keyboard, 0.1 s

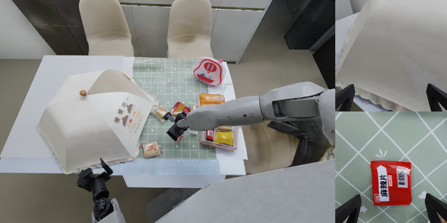R 52 913 308, -10 99 9, 69 1 72, 79. L -346 794 100, -52 34 78, 84 0 55, 89. Base. Head -32 64. Camera 964, 0 90 43, 100 0 0

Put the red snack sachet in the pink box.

R> f3 w1
